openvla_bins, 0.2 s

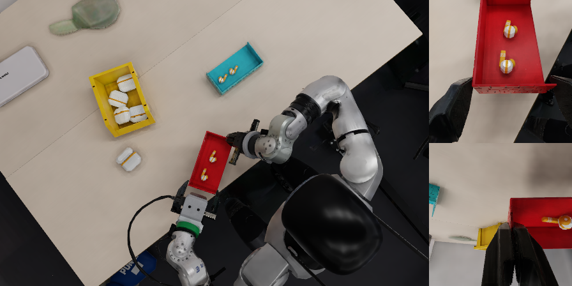R 36 -11 856, -54 -15 83, -34 94 -6, 3. L -31 115 847, 27 -73 62, 94 33 -2, 74. Camera 952, 0 -5 -100

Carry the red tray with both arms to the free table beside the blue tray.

149 102 129 128 128 133 0 147 100 130 127 128 134 210
